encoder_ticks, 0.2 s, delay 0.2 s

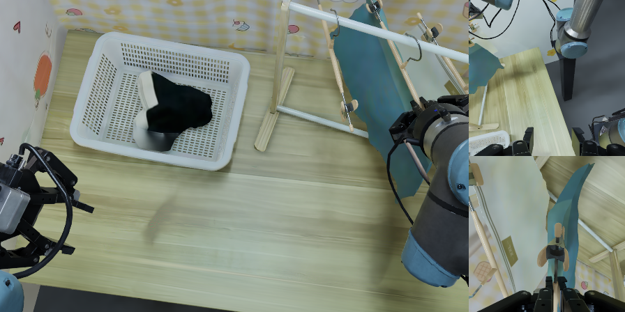R joints 78 -105 128 -149 -82 -41, 512 -215 373, 60 2 -80, -43 85 -30, 9. L joints 83 -124 100 -68 -120 -79, 224 250 554, -4 -51 -86, -95 28 -13, 48. Camera 124 40 1255, 29 4 -96, 12 -99 0
2934,853,3507,352,1121,1578,9,2995,633,3191,1276,678,1147,48

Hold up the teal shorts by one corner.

2920,828,3504,379,1129,1566,0,3050,641,3177,1316,608,1096,48
